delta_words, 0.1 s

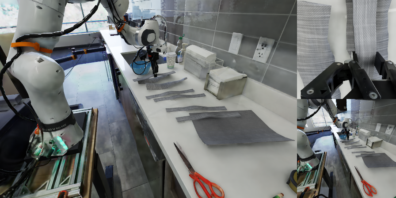R 27 422 961, 4 100 2, -19 -1 98, 33. Camera 475, -2 55 84, 100 4 0

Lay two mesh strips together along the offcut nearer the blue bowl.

R right 6 down 7 away 8 tipnear 1 cw 1 tipright 2 close 33
